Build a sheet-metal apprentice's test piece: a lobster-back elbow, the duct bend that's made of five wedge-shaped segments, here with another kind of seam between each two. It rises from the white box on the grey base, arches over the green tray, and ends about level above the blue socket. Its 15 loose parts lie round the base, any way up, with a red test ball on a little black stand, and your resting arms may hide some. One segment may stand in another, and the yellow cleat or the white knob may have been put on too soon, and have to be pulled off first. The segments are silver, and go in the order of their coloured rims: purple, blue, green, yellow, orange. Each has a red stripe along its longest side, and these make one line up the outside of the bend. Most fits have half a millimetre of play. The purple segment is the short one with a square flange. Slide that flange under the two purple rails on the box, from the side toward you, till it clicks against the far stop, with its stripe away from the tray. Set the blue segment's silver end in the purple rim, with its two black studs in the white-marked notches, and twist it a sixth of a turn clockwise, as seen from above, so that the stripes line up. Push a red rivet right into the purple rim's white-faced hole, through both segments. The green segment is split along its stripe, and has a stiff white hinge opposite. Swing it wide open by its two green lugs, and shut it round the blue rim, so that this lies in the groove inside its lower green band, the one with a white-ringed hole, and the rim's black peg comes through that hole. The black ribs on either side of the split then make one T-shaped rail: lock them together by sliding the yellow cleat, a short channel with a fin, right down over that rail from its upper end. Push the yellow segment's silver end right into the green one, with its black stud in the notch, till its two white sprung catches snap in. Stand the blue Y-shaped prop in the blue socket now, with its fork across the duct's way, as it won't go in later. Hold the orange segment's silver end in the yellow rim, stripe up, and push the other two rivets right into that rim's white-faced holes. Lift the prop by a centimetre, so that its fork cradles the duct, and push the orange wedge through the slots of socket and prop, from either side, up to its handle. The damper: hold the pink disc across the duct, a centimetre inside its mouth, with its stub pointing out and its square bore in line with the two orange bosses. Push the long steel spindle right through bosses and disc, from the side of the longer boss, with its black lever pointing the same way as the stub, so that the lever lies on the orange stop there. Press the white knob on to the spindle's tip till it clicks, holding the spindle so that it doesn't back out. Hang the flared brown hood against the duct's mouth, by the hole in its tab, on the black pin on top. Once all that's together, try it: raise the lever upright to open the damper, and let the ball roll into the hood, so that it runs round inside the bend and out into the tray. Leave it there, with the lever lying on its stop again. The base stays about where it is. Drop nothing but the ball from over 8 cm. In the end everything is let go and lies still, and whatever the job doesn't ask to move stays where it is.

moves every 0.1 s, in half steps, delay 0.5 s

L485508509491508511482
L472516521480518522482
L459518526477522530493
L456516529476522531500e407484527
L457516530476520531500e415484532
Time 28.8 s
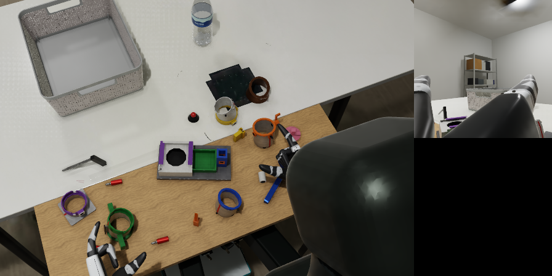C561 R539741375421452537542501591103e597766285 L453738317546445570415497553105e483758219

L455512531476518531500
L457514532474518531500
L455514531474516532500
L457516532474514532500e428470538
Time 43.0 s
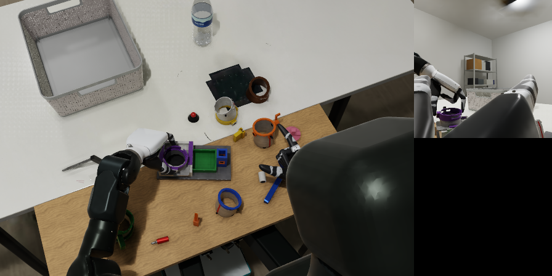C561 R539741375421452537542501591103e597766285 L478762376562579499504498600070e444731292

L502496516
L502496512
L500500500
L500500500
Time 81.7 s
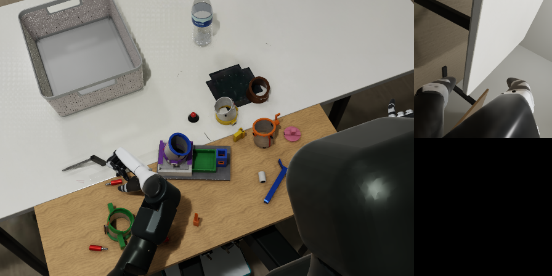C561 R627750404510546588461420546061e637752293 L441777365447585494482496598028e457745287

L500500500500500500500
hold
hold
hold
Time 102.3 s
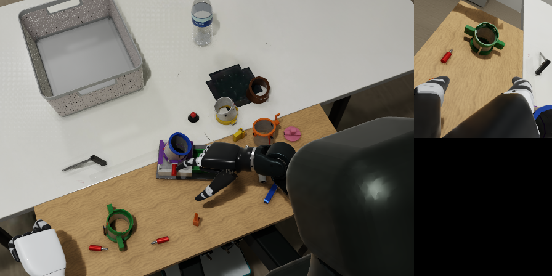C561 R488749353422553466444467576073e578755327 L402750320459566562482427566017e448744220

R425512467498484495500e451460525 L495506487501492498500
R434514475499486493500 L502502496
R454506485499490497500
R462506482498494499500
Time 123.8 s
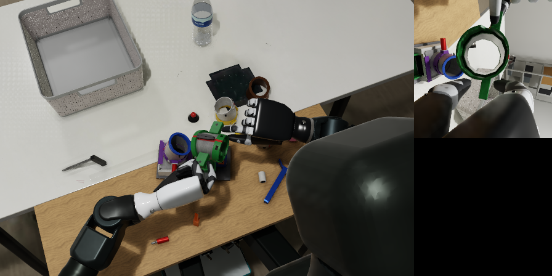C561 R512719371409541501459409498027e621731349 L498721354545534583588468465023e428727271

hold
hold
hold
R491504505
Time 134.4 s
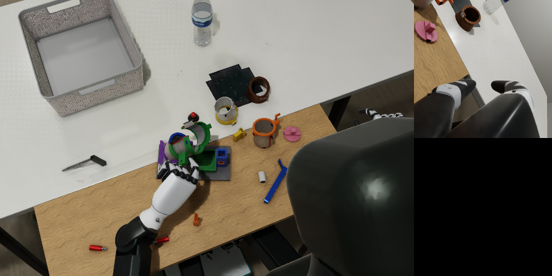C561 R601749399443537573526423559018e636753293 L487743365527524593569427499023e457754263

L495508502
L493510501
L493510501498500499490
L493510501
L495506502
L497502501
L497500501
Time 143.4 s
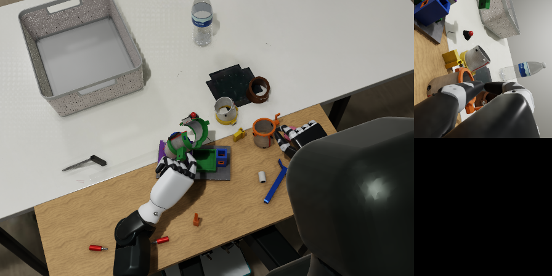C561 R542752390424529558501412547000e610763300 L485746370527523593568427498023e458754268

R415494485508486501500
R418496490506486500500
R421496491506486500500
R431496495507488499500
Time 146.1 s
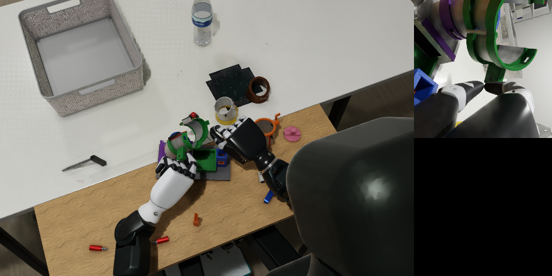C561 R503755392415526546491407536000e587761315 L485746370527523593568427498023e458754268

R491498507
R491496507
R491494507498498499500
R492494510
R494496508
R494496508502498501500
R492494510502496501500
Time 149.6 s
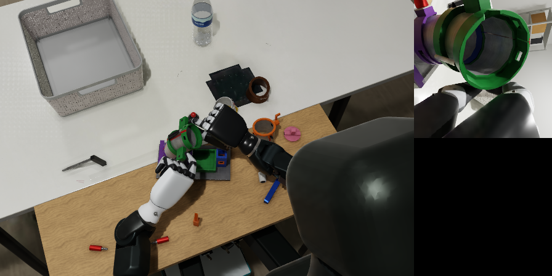C561 R489748394407523528483404522000e586752335 L485746370527523593568427498023e458754268

R495492502
R496492500
R496492500
R497492501
R497492501
R497492501 L500498500502502501521
R497492501 L500498500502502501521
R497494501 L500498500500500500516
L501500498500500500505
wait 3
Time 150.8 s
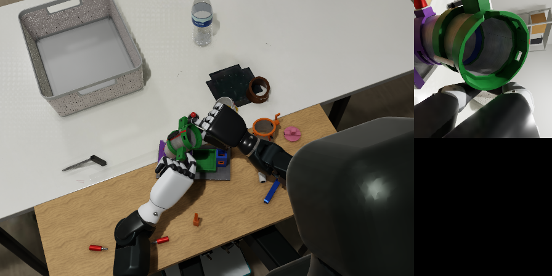C561 R488747394407523528483404522000e586751335 L485746370528523593568427497028e458753268

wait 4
R507500499 L502504494
R514502497 L506508492
R519502497 L507512488
R519506495 L507510488
R521508496 L508510486
R520510498 L507508488
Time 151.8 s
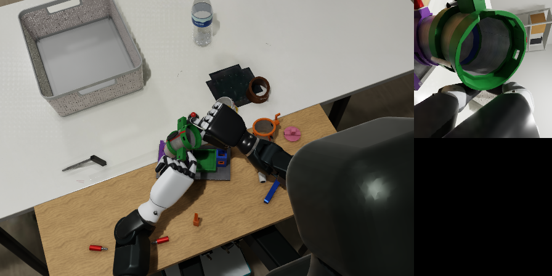C561 R488747394407523528483404522000e586751335 L485746370528523593568427497029e458753268

R517514501e520498504 L506506492
R512514503e516496504 L503502497
R508512501
R507508503
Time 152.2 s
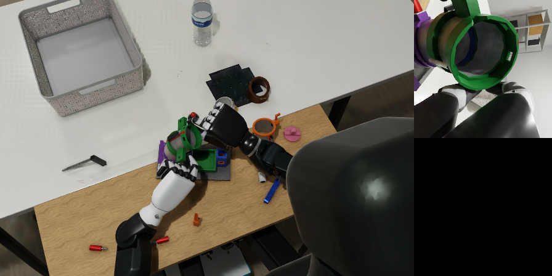C561 R489745392406521528485403521000e587752335 L486747368528523593569427497029e459754267

R506510500
R506510500
R504508500
R502504501
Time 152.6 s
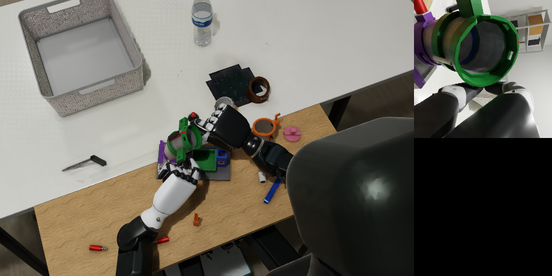C561 R491746392406521528485404522000e589752335 L487748368528523593568427498029e459755266

hold
hold
R512508498500500496533 L501508487
R521514496497498492533 L500516474
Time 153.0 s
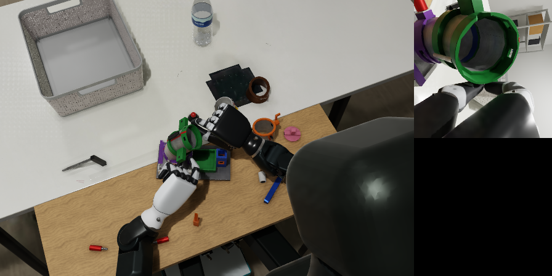C561 R491746393406521528485404522000e590751335 L487748368528523593568427498029e459755266

R510524502491500481522 L485516468495490496500
R492530510488500471507 L472514469493482491500
R479524509490498468505 L454512464492476488500
R476514512489498469500 L440510462492472488500
R484510513491500470500 L431506459492470488500e525514433
R488510513492502471500 L429506456490470487500e531514435
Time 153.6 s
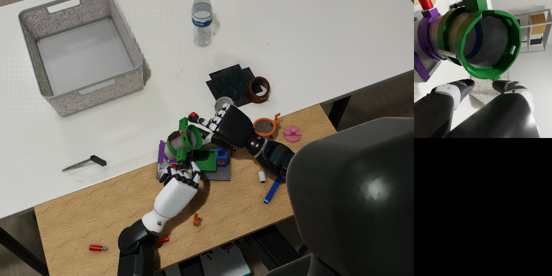C561 R494749393408528528478406525023e591751336 L488749364527522594567426498030e460756262

R492504510494502478500 L442508463491474490500
R496506509493502480500 L445508465492476488500
R501512509493502475500 L437506463490474487500
R501510509494502478500 L443506466491476490500
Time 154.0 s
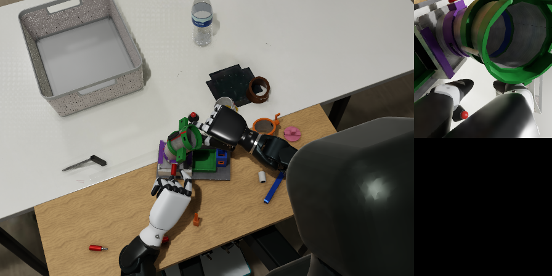C561 R491756394416549524459415533024e590748339 L480750359515524596562423510030e462758253

R504506510494504478500 L445508465491478490500e524504462
R511508511493504475500 L438506462490474487500e526502463
R510506508493504480500 L439504464492476488500
R513504510494504478500 L443504464494478489500
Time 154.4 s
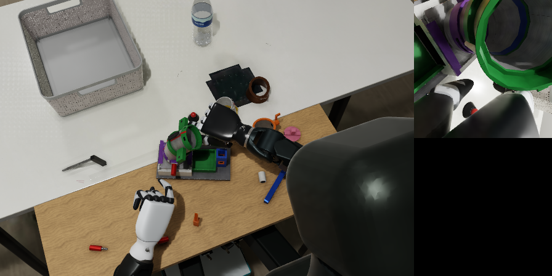C561 R491761395428567521444427539024e587744344 L466750351497529596552419526030e467759242

R519508508493504475500e491470527 L435506463491474490500
R516502509494504478500 L439504464491476490500
R523498514495506476500 L442504463491478490500
R528500511495508476500 L438504462491476490500
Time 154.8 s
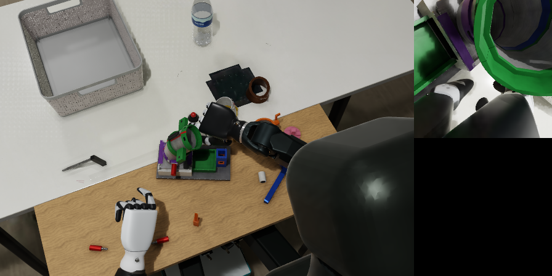C561 R492764396439577519435438543024e586741347 L457751345486534593543418537030e470759236

R525500508494506478500 L438504462491476490500
R527498507494506478500 L438504462491478490500
R531496508495508476500 L436502461491476490500
R531496508495508476500 L435502463491476490500
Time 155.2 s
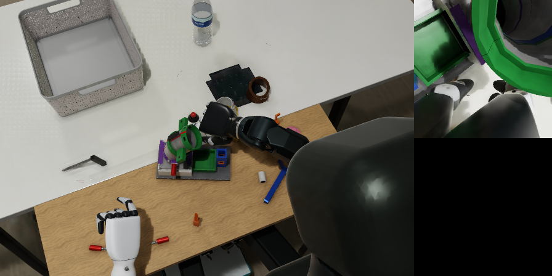C561 R497766396455588515426453549024e584736351 L445751338473540587529417547030e472759230

R532494507494508478500 L437502463491478490500
R536490506494508478500 L433502462491478490500
R536490506494508478500 L434500460493478491500
R539488505495510476500e499456528 L434500460493478491500
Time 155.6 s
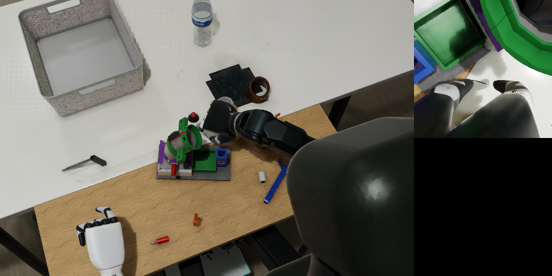C561 R503768397471595512422469554024e582733354 L432752331462547580515418556030e472758226

R540486503495510476500e500450530 L433500462490478492500
R543478511496510477500 L435500463490478492500
R541484517497510481500 L435498463492478493500
R539500511496510483500 L435498465492480493500
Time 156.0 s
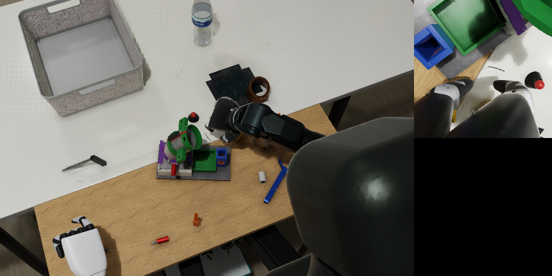C561 R510768397487599509421484559024e581728357 L420752324454554571500420561030e471757224

R536508506495508485500e508466516 L438498466492482493500
R526504506497506490500e508466516 L458496481495488496500
R514490514502504494500 L466498484497490497500
R504488512 L467500484498490495500
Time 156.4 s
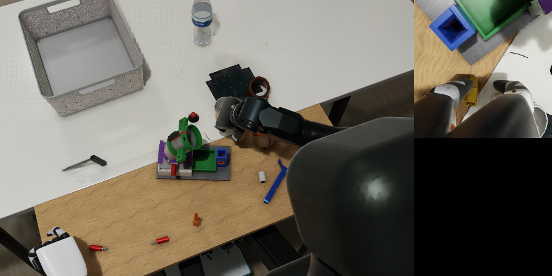C561 R517767397501600505423498563024e581722361 L409753317448560561487424564030e469756223

R498494504 L466500482495490496500
Re504478510 L473498487497492497500
Re504474510 L478500491497494497500
R501490509 L480500492497494497500
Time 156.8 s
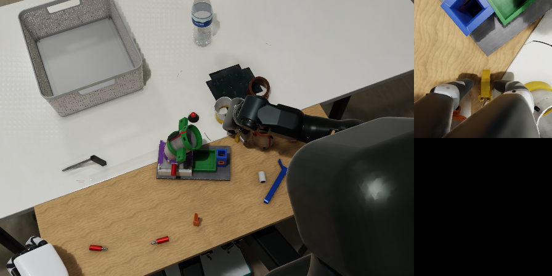C561 R523770397511599501426507566024e582718363 L400752311445564553477427565030e466755223

R499492508 L481500492
L483498493499496497500
Re505480509 L483500493499496497500
Re505476509 L485500494499496497500
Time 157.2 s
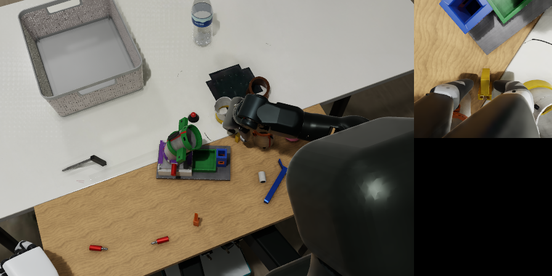C561 R523770397512599501426508567024e582715364 L394752308443567548471429565030e464754223

R501494503 L489500495
R499496502 L494500500
hold
R502504496
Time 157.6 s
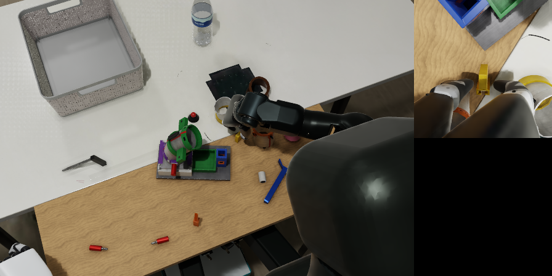C561 R523769398511599501426507567024e582714365 L392752307443568546469430565030e463754224

R500502496
hold
hold
hold
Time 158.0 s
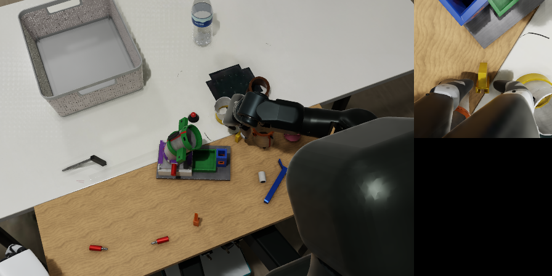C561 R523768399511599502426507567024e583711366 L391752306442568545468430564030e462754224

hold
hold
R505512504500494500500
R508520506502488501500
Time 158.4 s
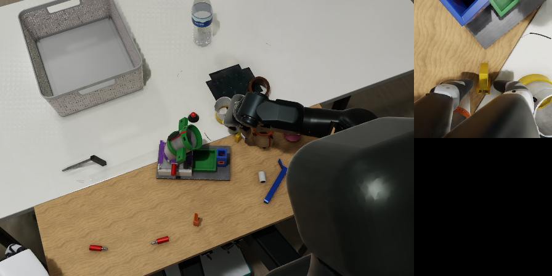C561 R523769399511599502427507568024e583711366 L391752306443569545468431564030e462754224

R515524506500488500500
R516520502499494497500
R514518502499494497500
R510518502498492499500e509490504
R512520503499492497500e509488504
R515514511502494496500
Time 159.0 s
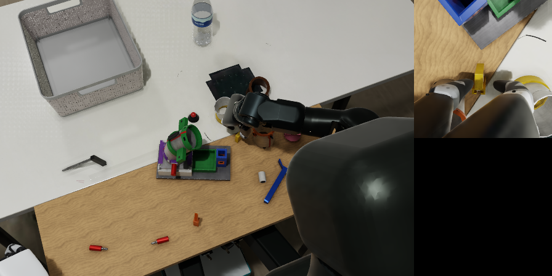C561 R523770400509600504422505563024e584711366 L390752306443569545467431564030e462754224

R509508510502492501500
R507506505
R508506501
R504504500
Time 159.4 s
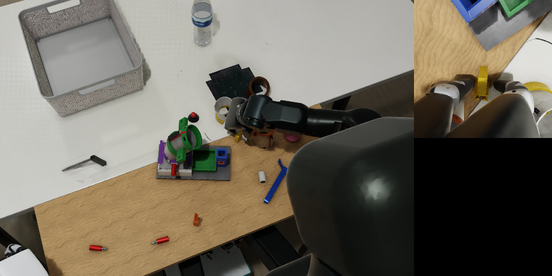C561 R524773399510599503420506560024e586711366 L390752306443569545467431564030e462754224

R504504500
R503504499
R503504499
R503504499
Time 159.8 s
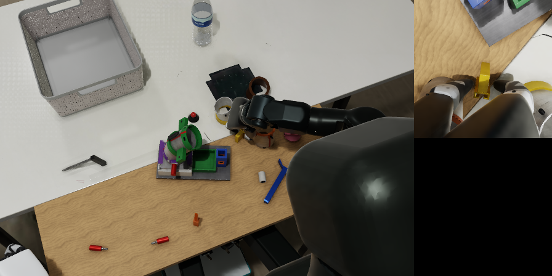C561 R525774401509600504418505557024e587711366 L390752306443569545467431564030e462754224

hold
hold
hold
hold
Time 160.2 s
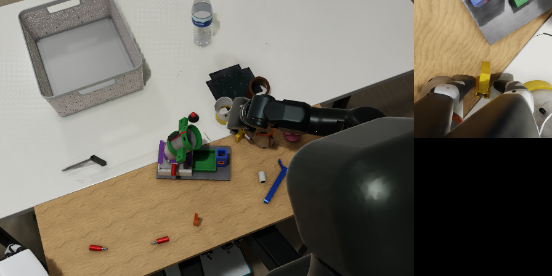C561 R526774401509599504418505557024e587711366 L390752306443569545467431564030e462754224

R500500500500500500470
R500500500500500500470
R500500500500500500489
R500500500500500500489
R500498500500500500489
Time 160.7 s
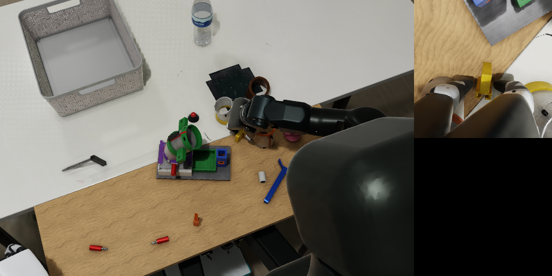C561 R526775401509599504418506556024e587711366 L390752306443569545467431564030e462754224

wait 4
R485474494 L525492512504506495488
R469450485499498502490 L551482528510514491488
R459438483 L562476534512518492500
R463440489500492515490 L564480533510518491500
R474452489499488523490 L566482534509518489500
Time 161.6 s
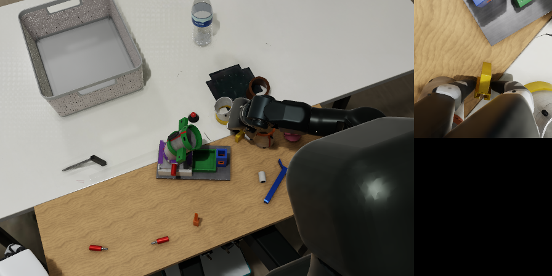C561 R526775401509599504418506556016e587710366 L390752306443569545467431564030e462754224

R487462488499486523490e545480507 L564480533511518489500
R503468493499490523490e552484504 L564478533510518491500
R505466493499490523490 L566478534510520491500
R500466494498492525490 L564478535510518491500
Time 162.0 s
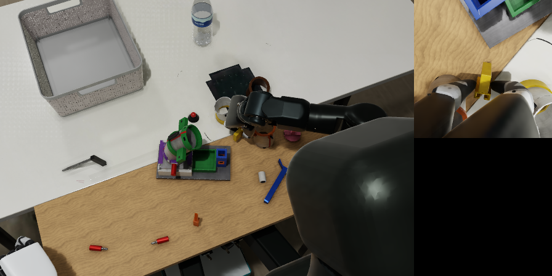C561 R521767398507600503416504555016e587707367 L399748312451568555470428563026e463754224

R503470493498494525490 L562478534510518491500
R503472488498494527490 L567476536511520489500e493500508
R503474488498494527490 L564476535508520490500e491498507
R503474488500496526490 L564476535507520492500
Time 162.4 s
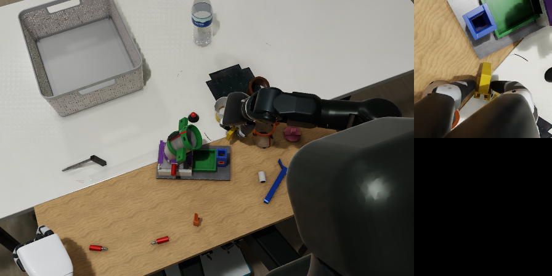C561 R519760395492600502412492547016e593705368 L410745317462568563472427562026e464755225

R501474487499498528490 L563474537509520493500
R499474487498498527490 L564476535509520493500
R501476487498502525490 L564474535507520492500
R502474486500502526490 L567474536507520492500e488500523
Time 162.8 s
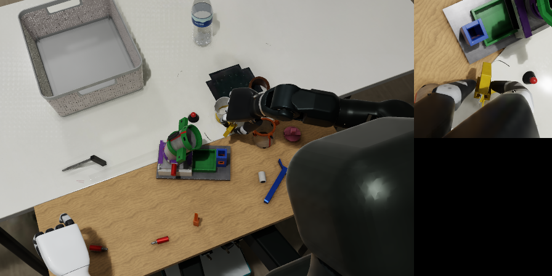C561 R517753394473596501413475542016e601706367 L423741324476566571474425561026e465756227

R499474487499502528490 L565474537509520493500e486500524
R500476489499506528490 L564474535507522492500
R500476489499508528490 L564472535507522494500
R500476485500506526490 L561472536509520495500
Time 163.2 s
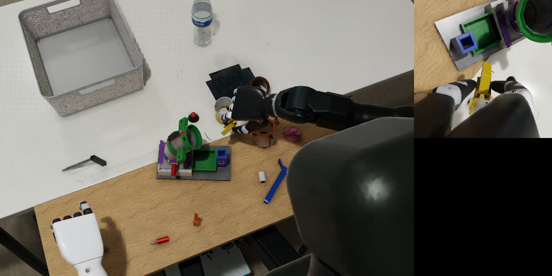C561 R516748391456590500418459540016e609709365 L434737330489563577478423560026e464756230

R499478487503510525490 L563472537507520494500
R496476488502512527490 L567474536507522494500
R495478485500510526490e508554469 L565472535507522494500
R495478485501512524490e502562464 L565472535507522494500e486496544
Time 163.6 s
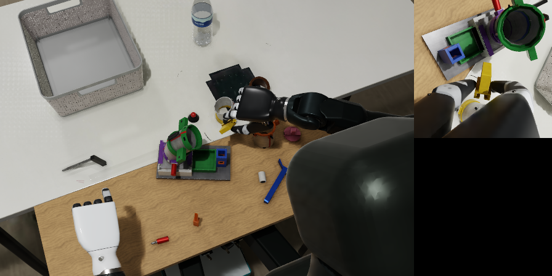C561 R514741388437578501429442541016e615713361 L447733338505560580482422560026e462757236

R491480479500512526490 L567472538506522496500e485494548
R489484474498510525490 L564472535506522496500
R491478481498514525490 L563472537504520495500
R490472483501516524490e470576451 L565474537504520495500
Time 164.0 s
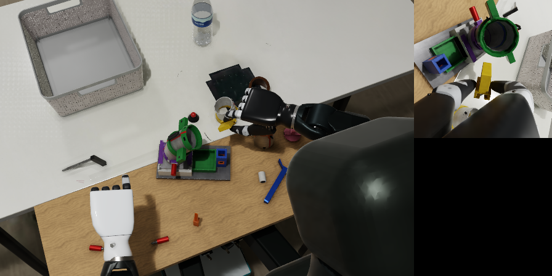C561 R514735387426567507441431543016e618719358 L458729343517557580486421559026e461757242

R489472480503516525490e462584445 L565472537504522495500
R485482472496516524490 L565472535503522497500e489488558
R484486470497516523490 L565472537503522497500e486484559
R486476477500516522490e443570440 L563474537503522497500
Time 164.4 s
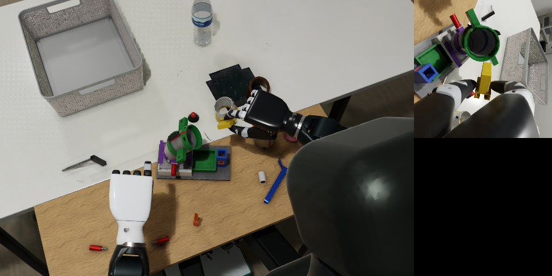C561 R514730385417553516459422547016e618730351 L471724351531554578493419558026e459756252

R485474479499518523490e426578427 L563472537503522499500
R484480476497518523490 L565472535503522499500
R482484471496514520490 L560472533503520499500
R486486481496510516490e437542442 L540480523503512499500
